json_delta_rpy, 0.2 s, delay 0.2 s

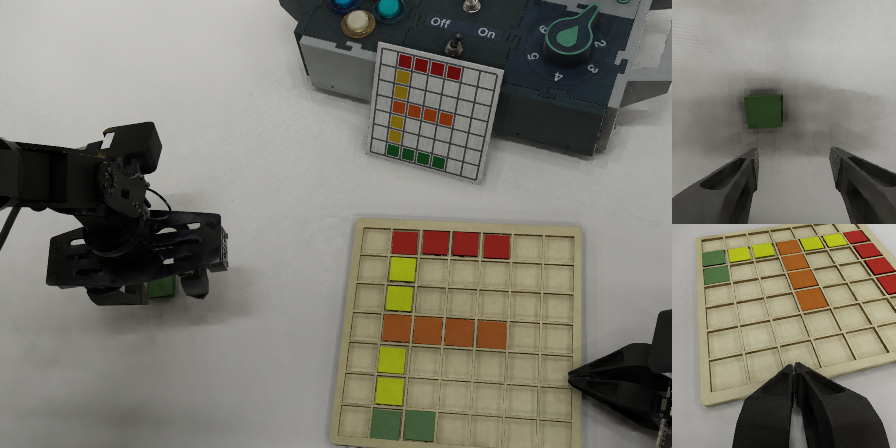R 190 -93 18, 23 81 -54, 96 -28 -1, 0. L 257 280 38, -1 0 -100, 12 -99 0, 47. Camera 0 4 729, 42 16 -89, 7 -99 -14

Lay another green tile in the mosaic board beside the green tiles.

{"left": {"position": {"x": 3.1, "y": 5.5, "z": -1.9}, "rotation": {"roll": 0.0, "pitch": 0.0, "yaw": 0.2}, "grip": 0.69}}
